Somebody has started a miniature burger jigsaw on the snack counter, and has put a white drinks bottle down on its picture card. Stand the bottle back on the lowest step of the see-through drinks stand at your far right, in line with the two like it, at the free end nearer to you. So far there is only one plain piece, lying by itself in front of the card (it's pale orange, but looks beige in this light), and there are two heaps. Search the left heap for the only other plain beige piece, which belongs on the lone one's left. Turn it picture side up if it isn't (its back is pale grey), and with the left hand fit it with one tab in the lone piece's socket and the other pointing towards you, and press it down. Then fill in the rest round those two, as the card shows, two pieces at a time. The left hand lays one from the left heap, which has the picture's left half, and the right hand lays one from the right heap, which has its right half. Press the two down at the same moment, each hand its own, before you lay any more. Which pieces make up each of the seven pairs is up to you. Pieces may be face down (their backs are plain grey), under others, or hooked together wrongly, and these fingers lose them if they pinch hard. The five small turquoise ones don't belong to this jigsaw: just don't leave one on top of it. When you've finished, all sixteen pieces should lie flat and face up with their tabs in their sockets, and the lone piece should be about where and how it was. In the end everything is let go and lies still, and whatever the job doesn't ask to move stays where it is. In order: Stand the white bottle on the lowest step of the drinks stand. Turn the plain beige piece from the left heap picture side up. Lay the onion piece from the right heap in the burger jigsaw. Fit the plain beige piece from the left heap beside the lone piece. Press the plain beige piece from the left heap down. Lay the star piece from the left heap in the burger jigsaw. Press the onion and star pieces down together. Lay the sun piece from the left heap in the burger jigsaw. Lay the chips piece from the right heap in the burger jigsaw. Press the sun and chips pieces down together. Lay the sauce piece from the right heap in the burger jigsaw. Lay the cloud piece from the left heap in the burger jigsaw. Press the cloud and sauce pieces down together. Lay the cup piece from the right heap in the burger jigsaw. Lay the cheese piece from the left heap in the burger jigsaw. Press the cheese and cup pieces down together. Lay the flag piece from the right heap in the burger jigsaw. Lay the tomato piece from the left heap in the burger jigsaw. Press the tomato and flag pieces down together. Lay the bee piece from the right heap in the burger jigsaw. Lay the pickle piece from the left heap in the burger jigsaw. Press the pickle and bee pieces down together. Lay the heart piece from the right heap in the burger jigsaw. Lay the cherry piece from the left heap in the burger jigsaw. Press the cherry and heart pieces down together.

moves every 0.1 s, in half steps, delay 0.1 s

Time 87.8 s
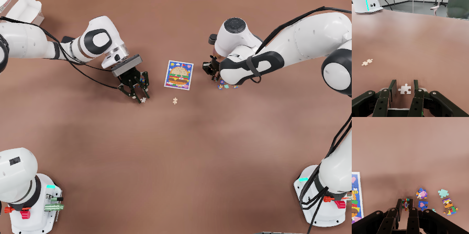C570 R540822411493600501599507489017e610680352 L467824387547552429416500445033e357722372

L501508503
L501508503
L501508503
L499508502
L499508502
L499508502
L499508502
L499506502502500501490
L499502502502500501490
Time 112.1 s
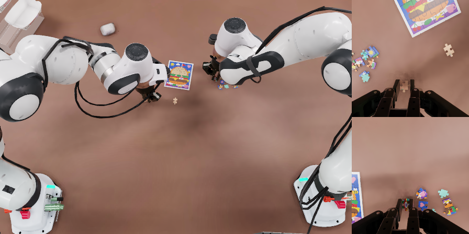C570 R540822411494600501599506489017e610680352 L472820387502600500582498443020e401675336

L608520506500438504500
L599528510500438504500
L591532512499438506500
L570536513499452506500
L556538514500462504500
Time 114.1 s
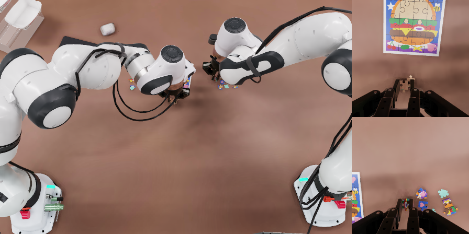C570 R540822411494600501599506489017e610680352 L496825387500600499599500489020e416686337

L496496500
L496496500
L496496500
L496496500
L496496498
L496496498
L496498500
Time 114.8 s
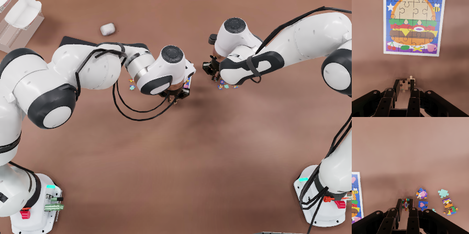C570 R540822411494600501599506489017e610680352 L496825388499600500599501489020e416686337

L497500501
L496502503500496500500
L495504504
L496504503
L496504503
L496504503
L496504503
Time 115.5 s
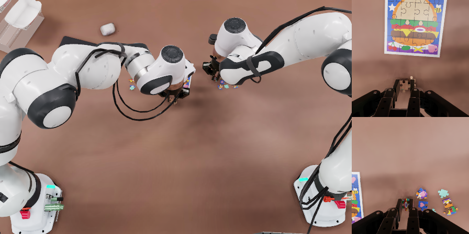C570 R540822411494600501599506489017e610680352 L495825388499600500600501490020e416686337

L496504503
L497504501
L497504501
L500504500
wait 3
L503502499
L505504498499504497500
L505504498
L505504498
L506502501
L506502501
L506502501
L506502501
L504502500
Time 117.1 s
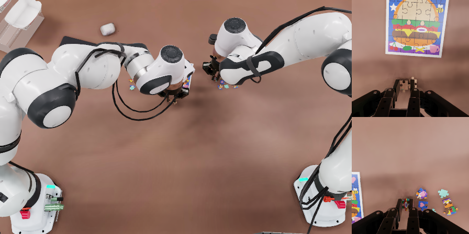C570 R540822411494600501599506489017e610680352 L495825388499600500599501490020e416686337

L504502500
hold
hold
hold
hold
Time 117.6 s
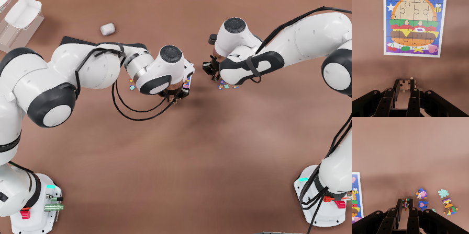C570 R540822411494600501599506489017e610680352 L495825388500600499599500488020e416686338

L500500500500498500500
L498500499500496500500
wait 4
L498500499500496500507
L498500499500496500507
L498500499500496500506
hold
hold
hold
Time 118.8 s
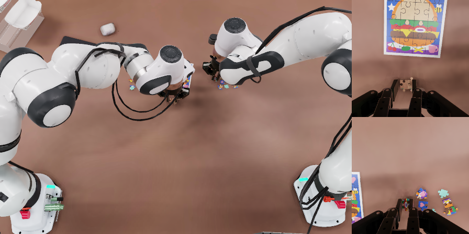C570 R540822411494600501599506489017e610680352 L495825388500600499599500490026e416686338

hold
hold
hold
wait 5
L501496498500500500473
L501496498500500500473
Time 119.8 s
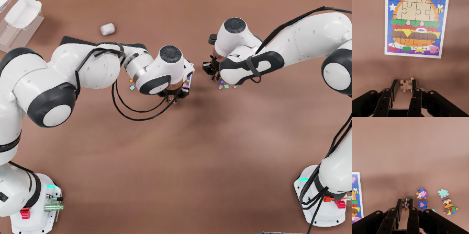C570 R540822411494600501599506489017e610680352 L495825388500600500600500490025e416686338

L500494500500500500475
L500494500500500500490
L500494500
L500492500
L500492500
L500490500
L498494499
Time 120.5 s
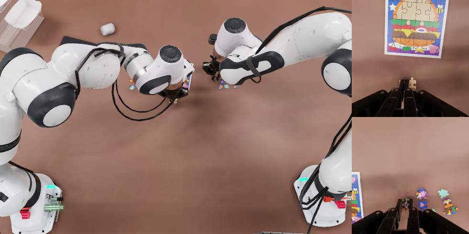C570 R540822411494600501599506489017e610680352 L495825388500600499600499491000e416686338

L496498498
L494504494
L494506494
L489510492
L485512490499500502500
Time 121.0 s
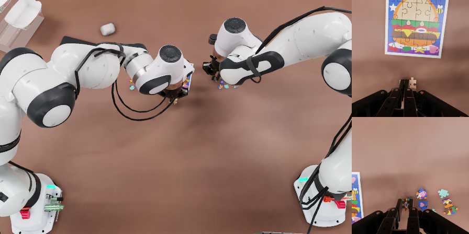C570 R540822411494600501599506489017e610680352 L495825388500600499600500491000e416686338

L481512490498500504500
L479512489
L479512489
L481512490
L482512488
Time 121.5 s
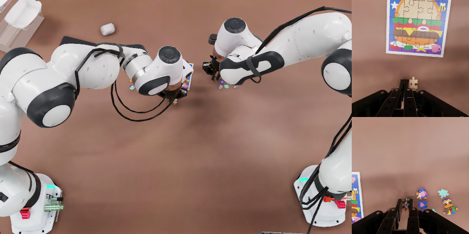C570 R540822411494600501599506489017e610680352 L494826388500600499600500491000e415686338

L483512489
L483512489
L485512490
L490500493
L497486496500500500500
L504474500
L511464506
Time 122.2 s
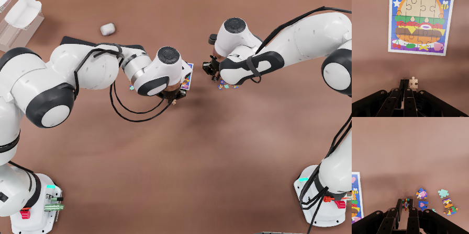C570 R540822411494600501599506489017e610680352 L493826387500600499600500491000e415685337

L512456507
L512450507
L511452506500502500532
L510456503500502500532
L511466501499502502530
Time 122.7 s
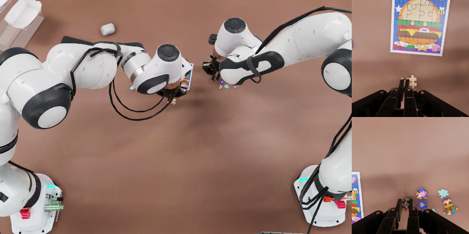C570 R540822411494600501599506489017e610680352 L493821388500600500600500491007e414683336

L509474500499502502518
L510480498499502502507
L509482500
L510482503
L510482503
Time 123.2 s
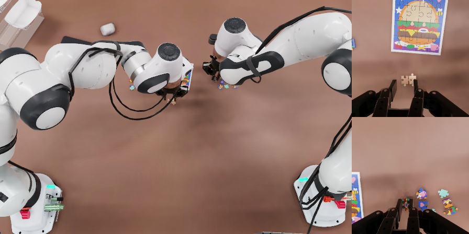C570 R540822411494600501599506489017e610680352 L493820387500600500600500491032e414682335

L510482503
L510486503
L510492503
L506498501
L504504502
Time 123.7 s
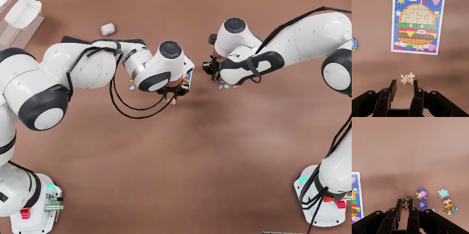C570 R540822411494600501599506489017e610680352 L494817388499600500600501491032e413682335

L502506501
L501506503
L501506503
L501506503
L501506503
L501506503
L501506503
L501506503
L501504503
L503502504
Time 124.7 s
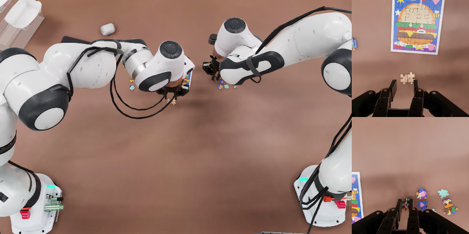C570 R540822411494600501599506489017e610680352 L494818388499600500600501491032e413682335

hold
hold
hold
hold
hold
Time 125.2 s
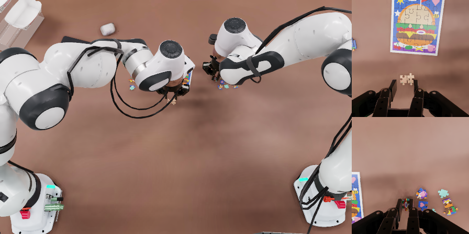C570 R540822411494600501599506489017e610680352 L495818388499600500600501491032e413682335

hold
L489500503501512498500
L478500507501524498500
L459500512501540498494
L444500515500550500494
L422498522503558499494
L407494525504562500500
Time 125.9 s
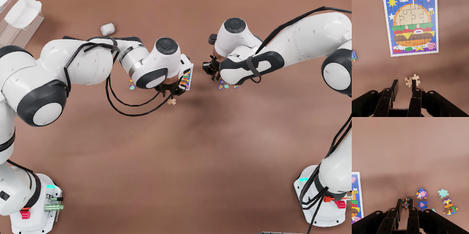C570 R540822411494600501599506489017e610680352 L491818390500600497596499471025e411682337

L390490527506566501500
L377486527506570501500
L372484527509570500500
L370486526509572500500
L379490519508572502500
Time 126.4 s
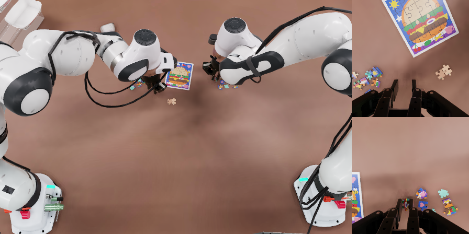C570 R540822411494600501599506489017e610680352 L474820398501600496575497434025e402679341

L390494516508572502500
L409502508508560502500
L426508506508550502500
L447514497508532502500
L465516493507520504500
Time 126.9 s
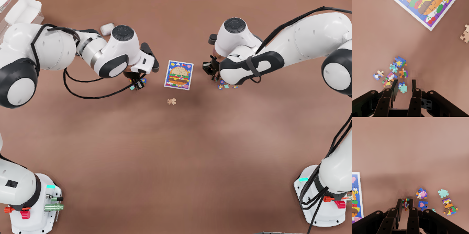C570 R540822411494600501599506489017e610680352 L457822403501600497546497411025e393677343

L480510491505510503500
L486506492505508503500
L488502496506506501500
L488502496506506501500
L488502496506504501500
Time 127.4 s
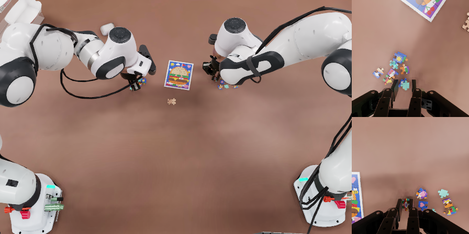C570 R540822411494600501599506489017e610680352 L455824402501600497541497409025e393677344

L488502496505504503500
L488500496
L490498497
L493496501
L493494501
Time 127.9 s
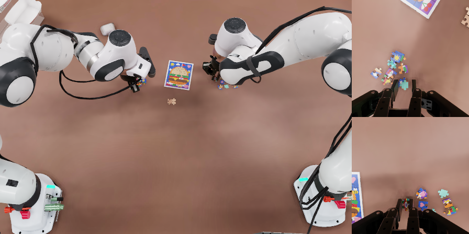C570 R540822411494600501599506489017e610680352 L455825402500600498538498408025e392677344

L495492502
L496492500
L498492499
L498494499
hold
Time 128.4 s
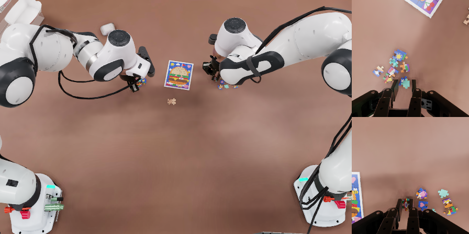C570 R540822411494600501599506489017e610680352 L454824402500600499540499408025e392676343

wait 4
L501504498
L500506500
L500508500
L502510501
L502512501500502500500
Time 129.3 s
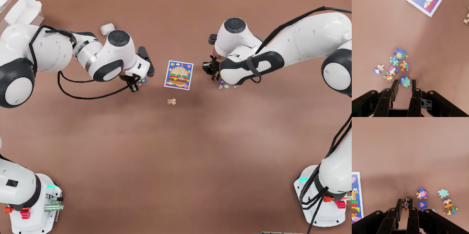C570 R540822411494600501599506489017e610680352 L453824402500600500540500408025e392676343

L503514499
L504512500
L506512501
L507510504
L507510504
L507510504
L507510504
L508510502
L507510504
